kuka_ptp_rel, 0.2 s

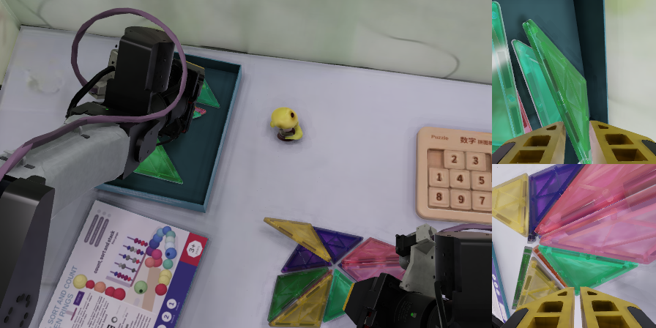R joints 7 59 23 -34 -29 28, 180 -125 46, 24 52 -82, -19 -80 -57, 4. L joints -12 108 57 5 5 -86, 455 122 45, 66 -22 -72, 69 -22 69, 17. Camera 56 -2 817, 35 4 -94, 11 -99 0

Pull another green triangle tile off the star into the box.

R: PTP_REL {A1 0.55, A2 1.23, A3 -1.32, A4 3.03, A5 0.18, A6 0.64}
L: PTP_REL {A1 0.24, A2 -2.78, A3 -1.41, A4 -1.37, A5 0.18, A6 0.17}
L: GRIP(15.8)
